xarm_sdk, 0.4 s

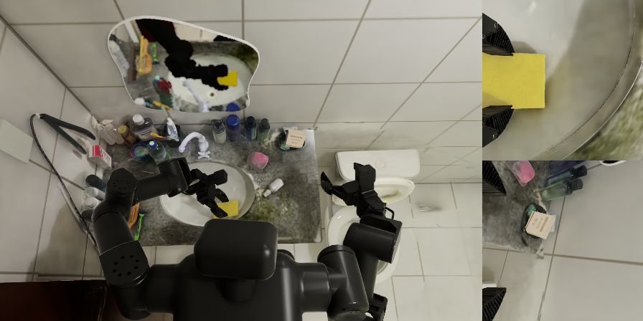R 369 -330 226, 78 22 -59, 27 -96 1, 105. L 295 66 -84, -34 -53 -77, -92 1 40, 60. Camera 22 -18 1318, 33 1 -94, -1 -100 -1
right.set_servo_cartesian([369.0, -330.4, 226.2, 179.5, -53.7, 16.3])
right.set_gripper_position(850)
left.set_servo_cartesian([295.1, 66.0, -84.1, 152.9, -29.5, -76.5])
left.set_gripper_position(489)

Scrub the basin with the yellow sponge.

left.set_servo_cartesian([270.7, 92.3, -75.5, 152.6, -20.4, -79.1])
left.set_gripper_position(366)
